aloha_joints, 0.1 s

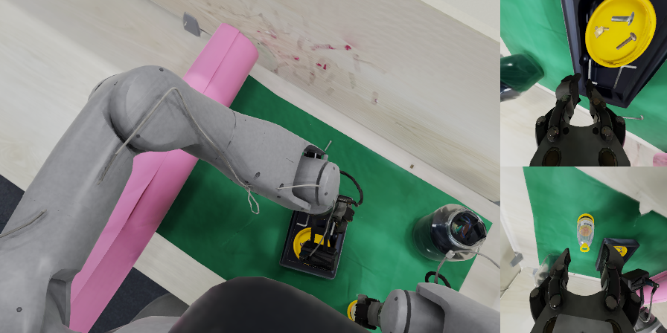R joints 46 -72 -67 -125 -116 -27 -17, 277 -166 139, 0 0 -100, -38 93 0, 55. L joints -6 -79 40 -81 92 -24 5, 411 -18 55, 11 -38 -92, -24 89 -39, 9. Camera 175 44 1019, 23 15 -96, 56 -83 0
[-0.107, -1.384, 0.702, -1.406, 1.608, -0.422, 0.081, 0.07, 0.805, -1.260, -1.161, -2.188, -2.020, -0.471, -0.289, 0.45]

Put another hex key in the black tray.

[-0.093, -1.392, 0.707, -1.392, 1.612, -0.410, 0.082, 0.06, 0.805, -1.260, -1.161, -2.188, -2.021, -0.471, -0.289, 0.46]
